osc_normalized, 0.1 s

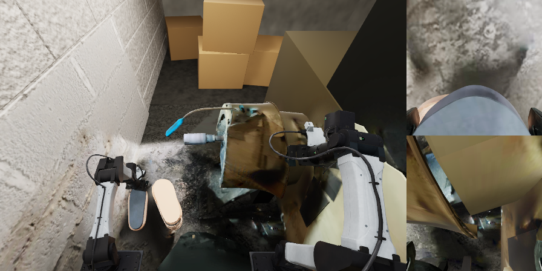R 276 -361 648, 44 -1 -90, -3 -100 0, 98. L 446 387 34, 22 -3 -98, -12 -99 0, 88. Camera -81 0 1170, 66 -2 -75, 0 -100 3

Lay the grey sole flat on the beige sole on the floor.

[0.000, 0.000, 0.000, 0.000, 0.000, 0.000, -1.00, -0.003, -0.001, -0.002, 0.001, 0.004, -0.001, -1.00]
